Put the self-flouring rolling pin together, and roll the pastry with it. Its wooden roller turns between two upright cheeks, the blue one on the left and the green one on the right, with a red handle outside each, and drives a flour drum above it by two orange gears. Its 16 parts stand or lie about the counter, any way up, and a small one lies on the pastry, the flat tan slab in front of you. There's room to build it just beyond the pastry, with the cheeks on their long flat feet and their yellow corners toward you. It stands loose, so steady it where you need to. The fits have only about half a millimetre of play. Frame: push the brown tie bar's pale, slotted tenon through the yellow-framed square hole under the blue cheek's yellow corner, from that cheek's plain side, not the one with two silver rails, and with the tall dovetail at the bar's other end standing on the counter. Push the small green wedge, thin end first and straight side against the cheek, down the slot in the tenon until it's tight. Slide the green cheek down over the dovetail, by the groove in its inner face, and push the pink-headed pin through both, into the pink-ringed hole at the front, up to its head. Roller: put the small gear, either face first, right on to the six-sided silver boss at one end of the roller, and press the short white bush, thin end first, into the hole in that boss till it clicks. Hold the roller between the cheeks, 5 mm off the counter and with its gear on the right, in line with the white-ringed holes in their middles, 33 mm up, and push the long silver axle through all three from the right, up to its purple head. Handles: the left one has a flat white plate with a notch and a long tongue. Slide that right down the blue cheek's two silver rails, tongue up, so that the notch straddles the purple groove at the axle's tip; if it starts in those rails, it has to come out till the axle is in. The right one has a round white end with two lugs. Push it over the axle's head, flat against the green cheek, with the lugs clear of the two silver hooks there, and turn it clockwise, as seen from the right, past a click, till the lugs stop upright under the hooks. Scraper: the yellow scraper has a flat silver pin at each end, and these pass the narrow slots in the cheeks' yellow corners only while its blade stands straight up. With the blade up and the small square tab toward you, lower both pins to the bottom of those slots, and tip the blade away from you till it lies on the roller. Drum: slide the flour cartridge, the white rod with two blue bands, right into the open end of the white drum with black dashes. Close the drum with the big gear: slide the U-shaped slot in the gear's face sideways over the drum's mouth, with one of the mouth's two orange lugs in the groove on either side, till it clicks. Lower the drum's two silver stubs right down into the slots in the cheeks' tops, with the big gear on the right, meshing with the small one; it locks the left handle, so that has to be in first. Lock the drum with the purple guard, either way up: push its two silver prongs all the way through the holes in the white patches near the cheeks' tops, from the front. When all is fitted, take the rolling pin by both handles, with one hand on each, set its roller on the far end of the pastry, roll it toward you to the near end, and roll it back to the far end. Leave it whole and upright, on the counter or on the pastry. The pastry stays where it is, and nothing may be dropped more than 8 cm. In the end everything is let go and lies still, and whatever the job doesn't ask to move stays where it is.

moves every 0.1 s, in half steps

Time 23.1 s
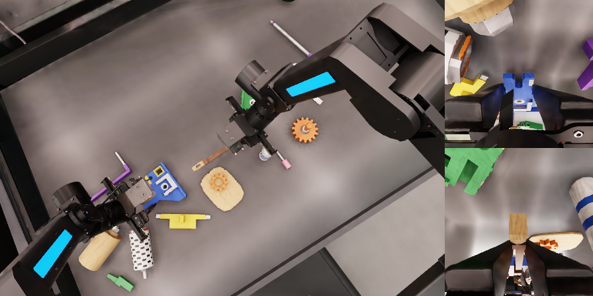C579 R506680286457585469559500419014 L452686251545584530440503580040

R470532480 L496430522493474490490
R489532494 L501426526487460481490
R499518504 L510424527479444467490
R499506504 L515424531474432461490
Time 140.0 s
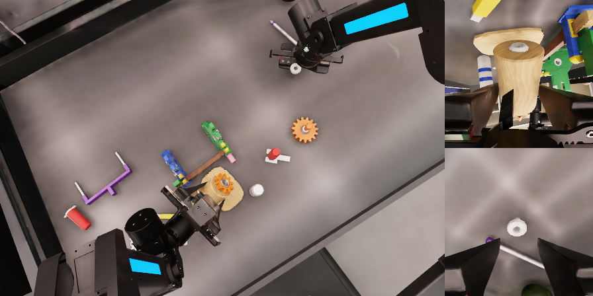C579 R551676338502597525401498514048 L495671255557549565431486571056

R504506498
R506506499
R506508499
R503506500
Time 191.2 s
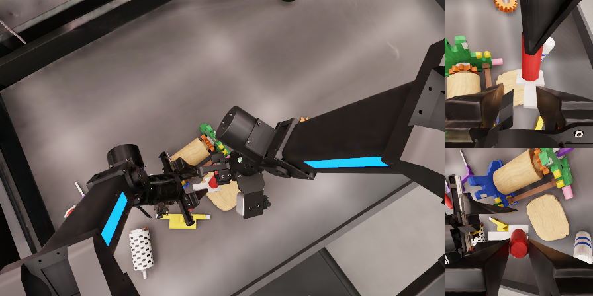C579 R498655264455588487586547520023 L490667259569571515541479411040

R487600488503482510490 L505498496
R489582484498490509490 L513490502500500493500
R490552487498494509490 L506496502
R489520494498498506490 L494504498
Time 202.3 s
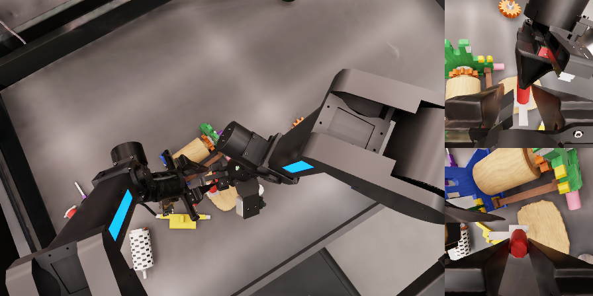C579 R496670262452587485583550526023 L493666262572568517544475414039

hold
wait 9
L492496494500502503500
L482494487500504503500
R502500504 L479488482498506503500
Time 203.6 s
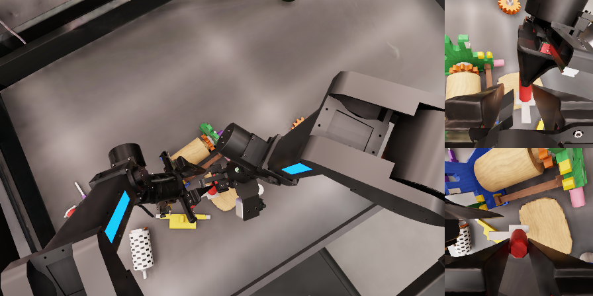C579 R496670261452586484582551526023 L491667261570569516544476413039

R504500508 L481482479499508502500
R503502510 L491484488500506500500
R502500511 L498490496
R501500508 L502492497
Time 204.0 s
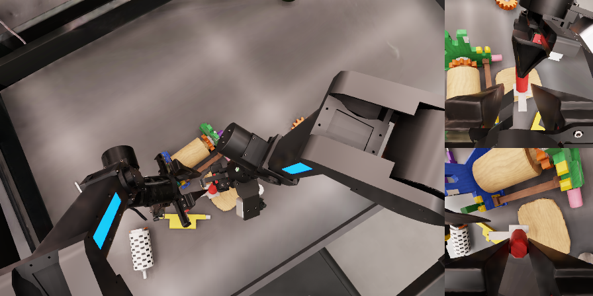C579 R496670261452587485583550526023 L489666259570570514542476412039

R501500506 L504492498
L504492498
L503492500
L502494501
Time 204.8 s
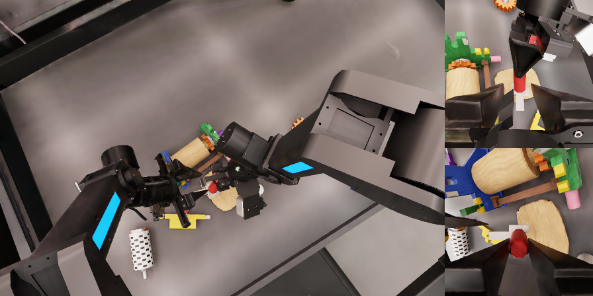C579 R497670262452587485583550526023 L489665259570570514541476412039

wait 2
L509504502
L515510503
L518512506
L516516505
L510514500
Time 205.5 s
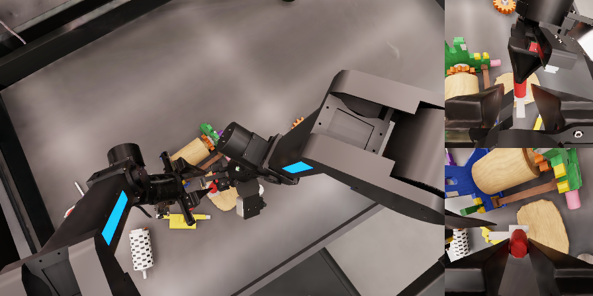C579 R496670262452587485583550526023 L492666260570570514541477412039

L505512496
L504508498
L504508498
L503506500
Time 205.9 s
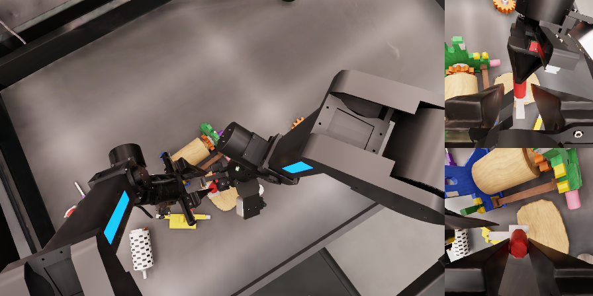C579 R496670262452587485583550526023 L492666260570570514541476412039

L502506497
L501506498
L501504498
hold
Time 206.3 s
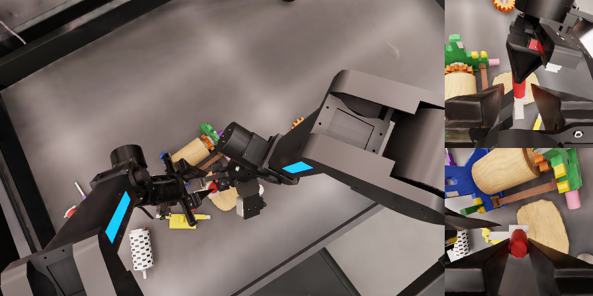C579 R496670262452587485583550526023 L492667259570570514541476412039

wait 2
L506504502498502499500
L510510503
L520518503
L526528502497500498500
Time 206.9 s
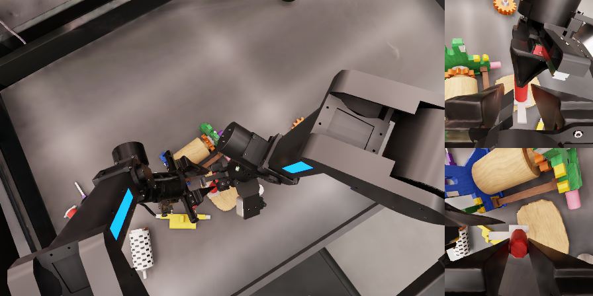C579 R496670262452587485583550526023 L494667261572568514541476412039

L530534500
L532542494
R498498496 L518522496
R498498496 L499508504
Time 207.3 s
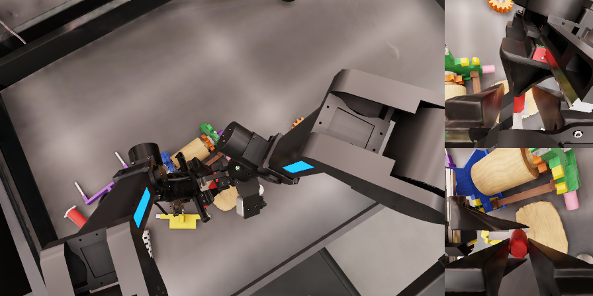C579 R497670262453587486583549526023 L499672261572568512540474412039

R498498496 L496506502
L498504499
hold
hold
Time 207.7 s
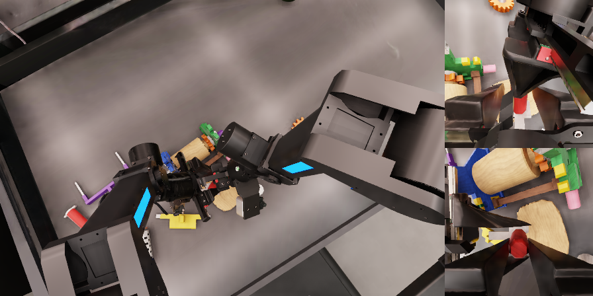C579 R496670262452587485583550526023 L499673261572568513540474412039

hold
L497502500499500502461
L498502499499500502461
L498502499499500502477
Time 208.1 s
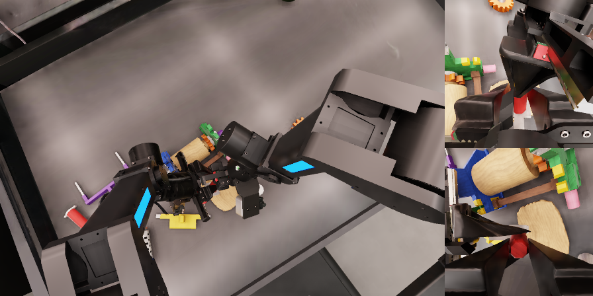C579 R496670262452587485583550524023 L499673261572568513540475412023

L498502499499498502478
L498502499499498502478
L497500500499498502478
L496500502
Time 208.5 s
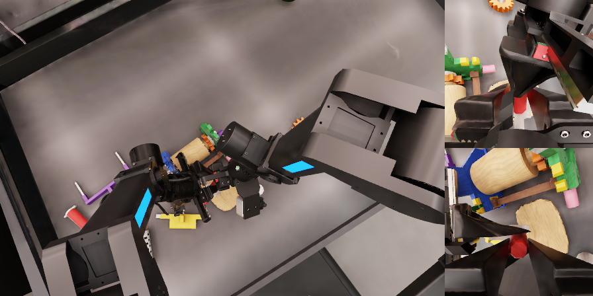C579 R497670262453587485583549524023 L499673261572568513540475412023

L496500502
hold
hold
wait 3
R500502500500500500514
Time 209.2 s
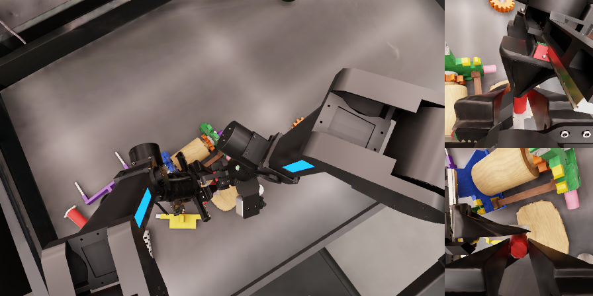C579 R496670263452587486583550525024 L499673261572569513540475412023

R500502500500500500511
R501502498500500500509
R504502498 L508492503506504495490
R504502498 L508492503506504495490
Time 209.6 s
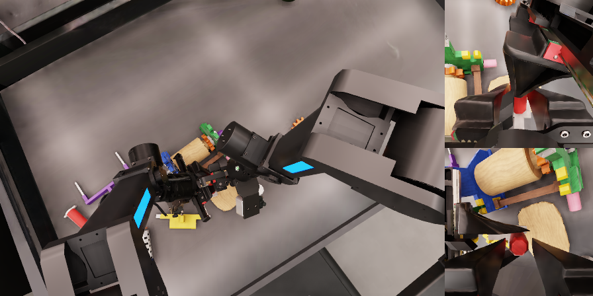C579 R496670263452586486582550527034 L498674260570571512542473413022

R502502497 L508494503506504495490
R508494499 L506494502504502495490
R513488500 L503496502
R518472506498502499500
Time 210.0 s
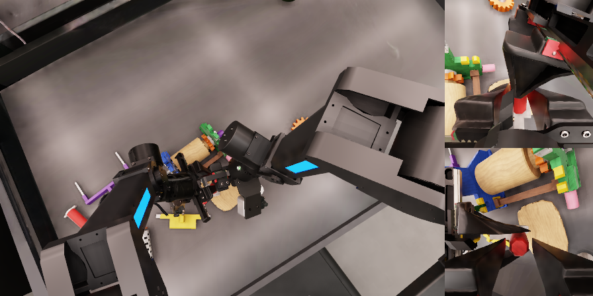C579 R497668263452587486583550526034 L499672261572568513541473413022

R522458514498504499500 L499502502
R525446541498516499500 L498504499
R526442566501528496500 L500504497
R529434596502544494500 L500504497
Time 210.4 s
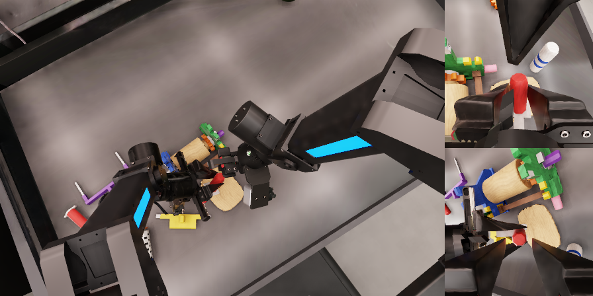C579 R502657271452587491586549516034 L499672261572569513541474412022

R533432614500554493500 L500504497
R545430620500560493500 L500502497
R553428621500562493500
R560424614502562494500 L490494493
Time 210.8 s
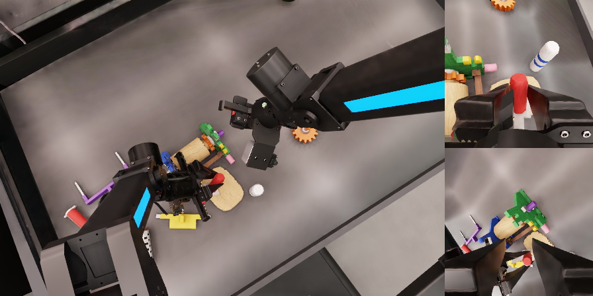C579 R509643293454589509587547484034 L498673261571569513541474412022

R566424609501562496500 L481488489502502501490
R577422601502564497500 L471470489511510506490
R583420596501564498500 L465450494522520511490
R589418588503562500500 L465434504537536517490
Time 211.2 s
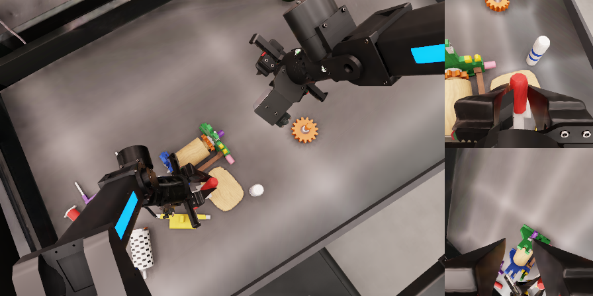C579 R523628311462589527575546452034 L494667258569571512534483407022

R597418584503562500500 L470428510548548523490
R595422570504558501500 L476428512555558526490
R592426560504556501500 L478430513557564527490
R571446542502542501500 L474446511556568529490
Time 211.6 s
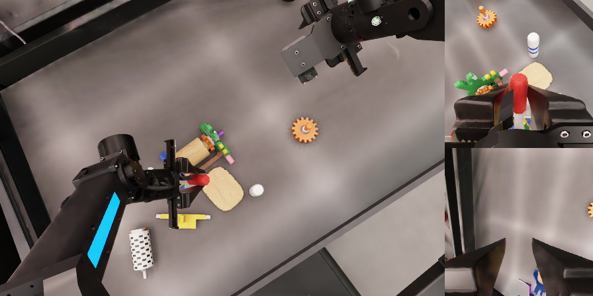C579 R540613323474588540553547430034 L489654261562577513499518402022

R553462529502530501500 L471458506555570530490
R528480516503516500500 L464478501552570531490
R512488511503508500500 L458492504552572531490
R504494508 L452498504552574531490
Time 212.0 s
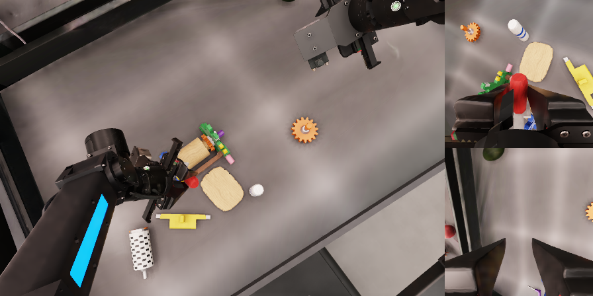C579 R545611325477588541547547425034 L483651260553584513453542422022

R504492508 L451496506549576531490
R503492510 L451494509549576531490
R503492510 L450492510548578533490
R503494510 L450492510546580532490
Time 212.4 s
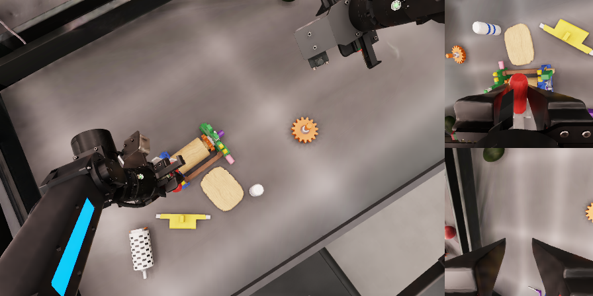C579 R545610325478588542547547425034 L475652259544589513417545466022

R502496507 L450492510543580532490
R502496504 L447502508539580531490
L443510510538582533490
L436532505536584532490
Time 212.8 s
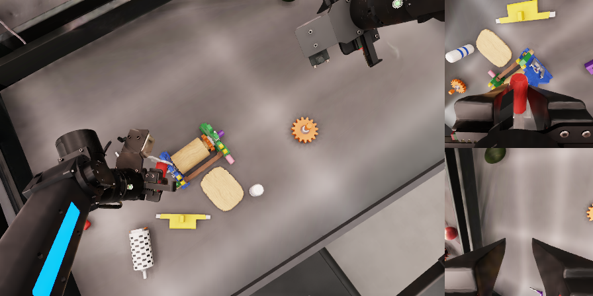C579 R545610326478588543546548425034 L466653259534593513406532514022

L436554500532584531490
L436568495527582530490
L440568498526582529490
L464562508522568524490
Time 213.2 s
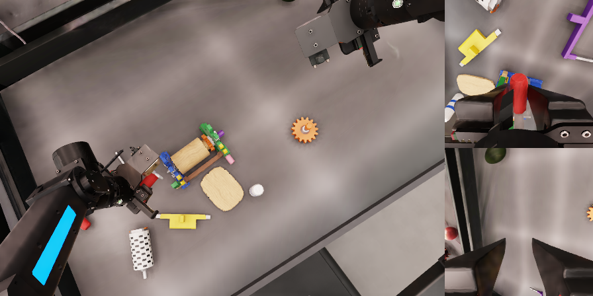C579 R545610326478588543546548425034 L455665257524596513423511563022

L487558515517554517490
L511546528512532511490
L528536533506514505490
L526520532506506502490
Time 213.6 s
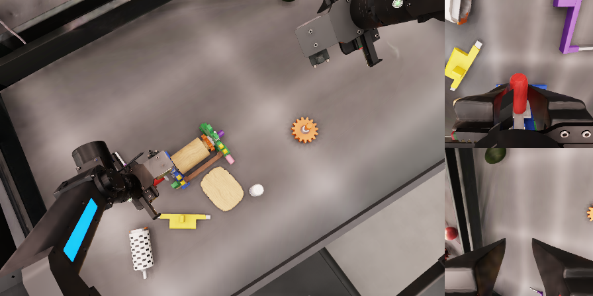C579 R545610326478588543546548425034 L456676260519597513440501580022

L518510523
L505504514
L500500510
L501498508
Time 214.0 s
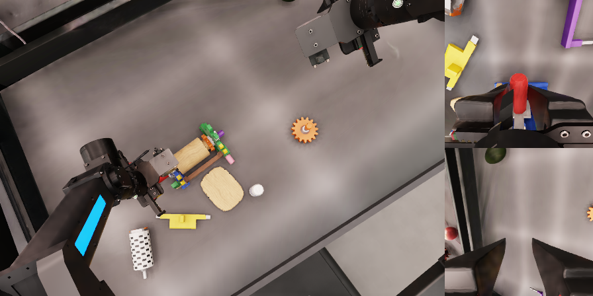C579 R545610326478588543546548425034 L457677261519597514440500580022

L501498508
L501498508
L501498508
L501498508
L504500505
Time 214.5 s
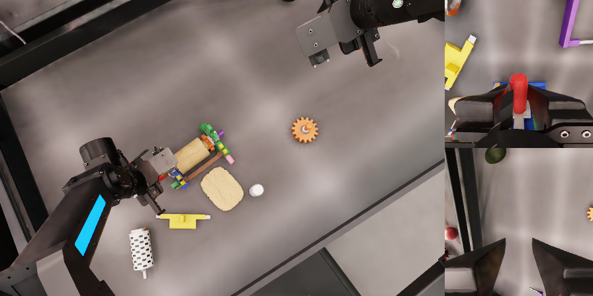C579 R545610326478588543546548425034 L457677262518597515440499580022

L503500502
hold
hold
hold
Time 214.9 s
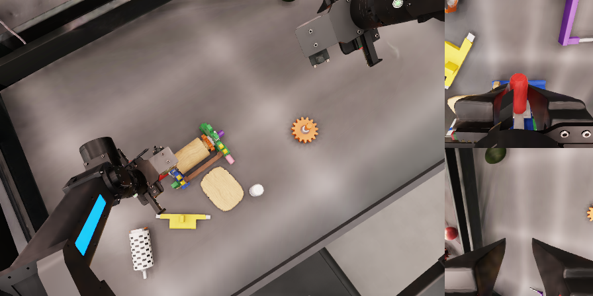C579 R545610326478588543546548425034 L458677262519597515440499580022

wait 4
L500500503
L504500505
L504502505
L504504508498500499490
L502508507
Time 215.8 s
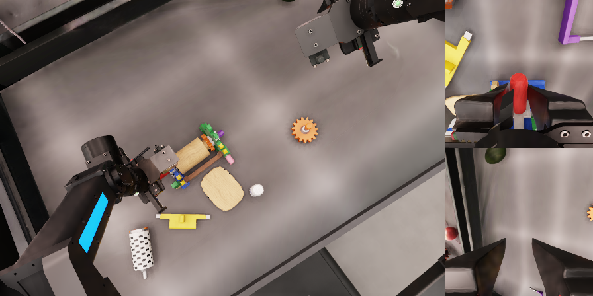C579 R545610326478588543546548425034 L458678264519597515440499580022

L502508501
L503508500
L503508500
L500506503
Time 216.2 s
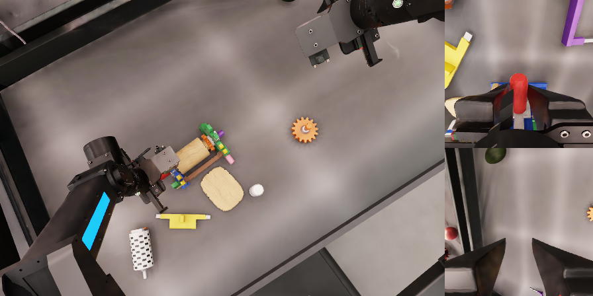C579 R545610326478588543546548425034 L458679263520597514440500580022

L500506503
hold
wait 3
L499500502
L499502502
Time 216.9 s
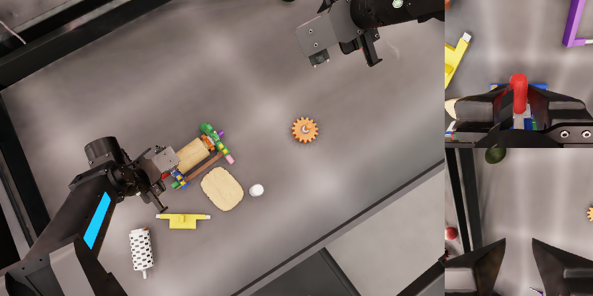C579 R545610326478588543546548425034 L458680263520597514440500580022

L500508500
L500512500
L500514500
L500512500
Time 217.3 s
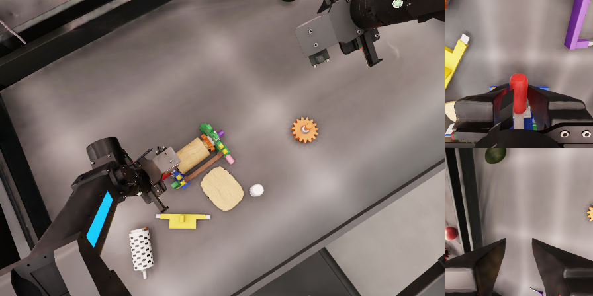C579 R545610326478588543546548425034 L458682263520597514440501580022

L500512500
L500514500
L500514500
L500514500
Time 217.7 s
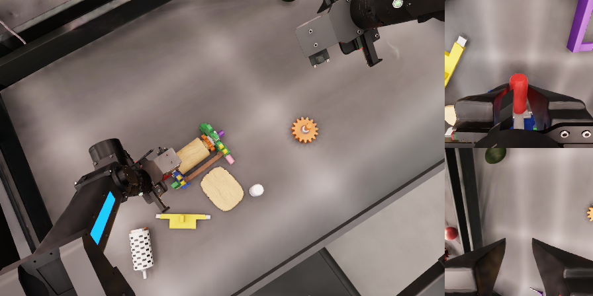C579 R545610326478588543546548425034 L458685263520597514440500580022

L500510500
L500508500
L500508500
L499506502
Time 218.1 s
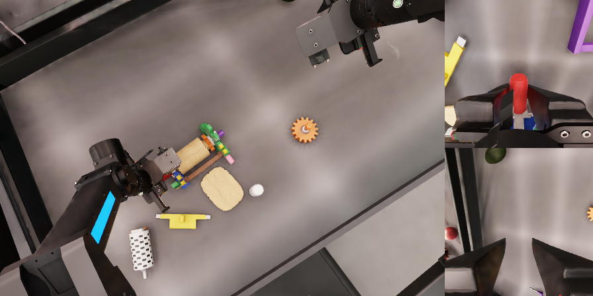C579 R545610326478588543546548425034 L458685263520597514440501580022

L499506502
L500506500
L499506502
L499506502
L499506502
L499506502
L499506502
L499506502
L499504502
L499504502
L499506502
L500504500
L500502500500500500490
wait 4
L500500500502500501514
L500502500500500500512
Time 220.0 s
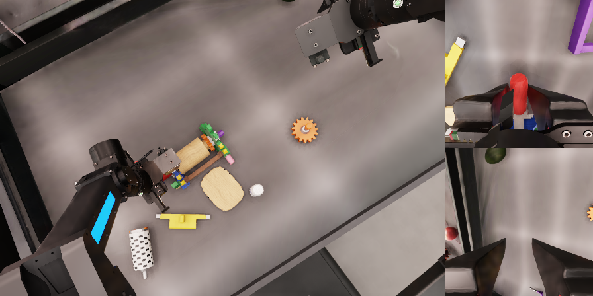C579 R545610326478588543546548425034 L458686263520597515440501580029

L500500500500500500508
L498494499
L498494499
L497494500
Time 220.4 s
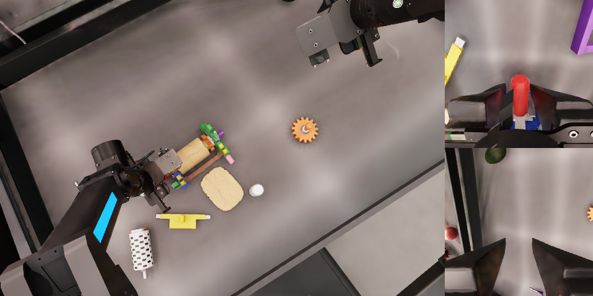C579 R545610326478588543546548425034 L459686263520597515440501580033

L494486501
L493478500
L488464496
L487456490
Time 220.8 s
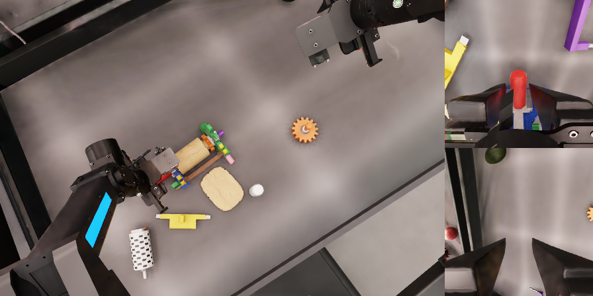C579 R545610326478588543546548425034 L457681263520597515439501579033

L470452487502484504500
L458456486505468506500
L435462484509446512500
L420466483515430513500
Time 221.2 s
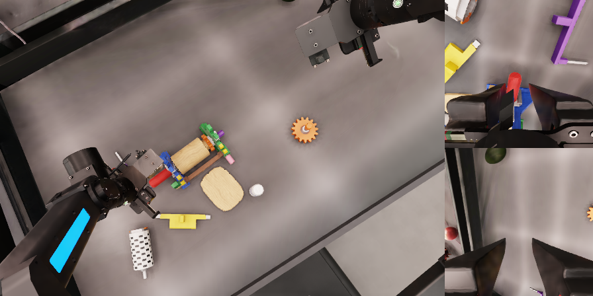C579 R545610326478588543546548425034 L450673258512597521422496563033

L411464479521418515505
L411460476525414513505
L412470475529414511500
L414484471532414511500
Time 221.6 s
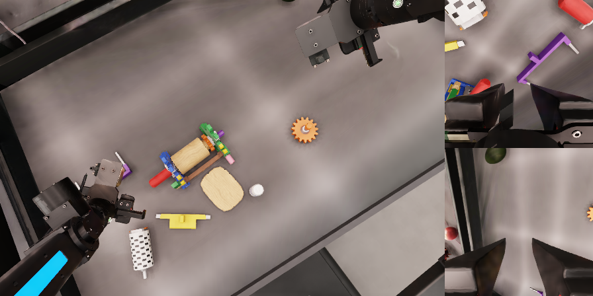C579 R545610326478588543546548425034 L435668251490593535402485514038

L417516464536416509500
L419536462538416509500
L426550453542418506500
L433552443545418506500
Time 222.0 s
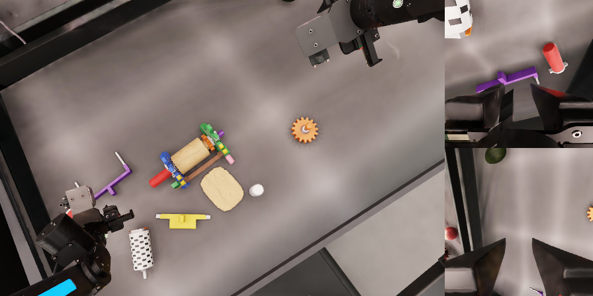C579 R545610326478588543546548425034 L422677242467584543410485459038

L441538442547424507500
L450524440547430507500
L463508455540448507500
L475498467530464507500
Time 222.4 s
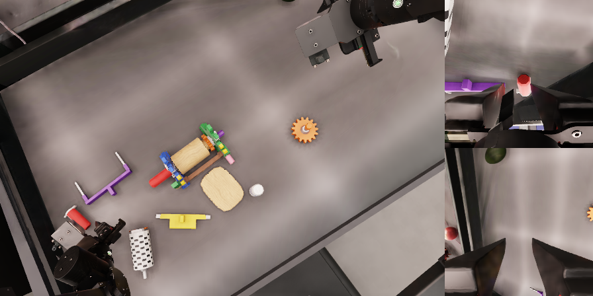C579 R545610326478588543546548425034 L416684231448572546432498427038

L482492487515480506500
L488492493506490505500
L492494497502496504500
L494494495
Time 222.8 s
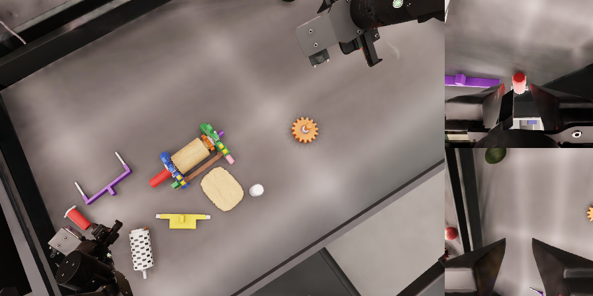C579 R545610326478588543546548425034 L415683231446570547436501423038

L494496495
L494496495
L497496498
L497498498
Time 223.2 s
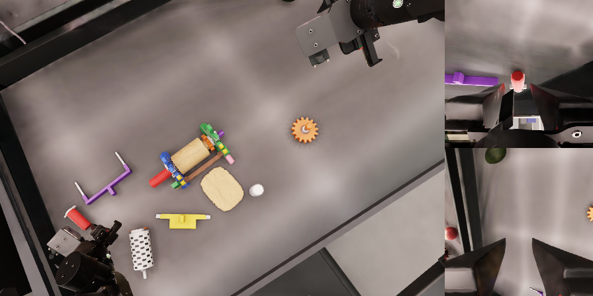C579 R545610326478588543546548425034 L415683230444569546437501423038

L498500499
hold
hold
L498506503
L494512508500502500500
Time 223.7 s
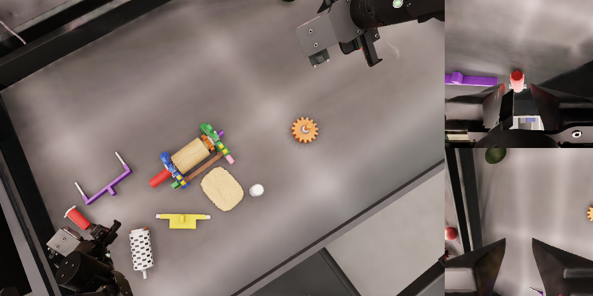C579 R545610326478588543546548425034 L414683230444568546437500423038

L489520512
L487524515
L488526513
L489524512
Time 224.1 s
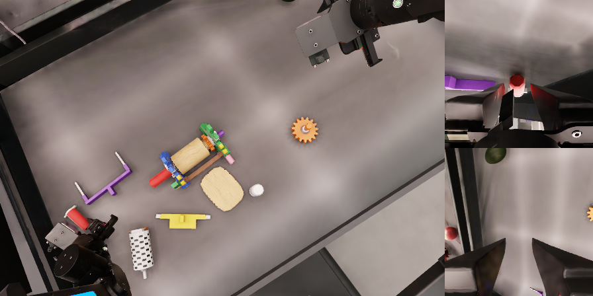C579 R545610326478588543546548425034 L410687234443568547437500422038

L494518505
L498512503
L502508501
L503506500
